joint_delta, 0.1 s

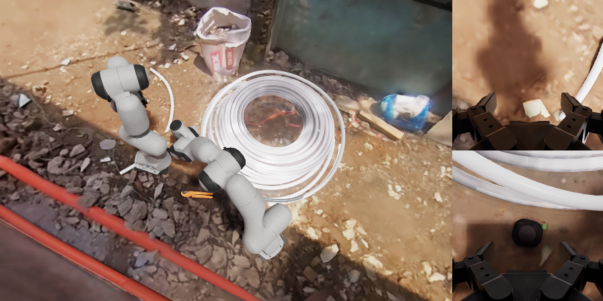R joints 2 52 -4 -90 -7 139 67, 207 283 111, 12 -8 -99, -53 -85 0, 85. L joints 70 9 48 -158 -23 163 -21, 185 701 194, 0 0 -100, 81 -59 0, 85. Camera -160 -254 1614, 29 20 -93, 58 -81 0

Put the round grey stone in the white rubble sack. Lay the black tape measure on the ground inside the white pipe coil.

L585539489518401497532500
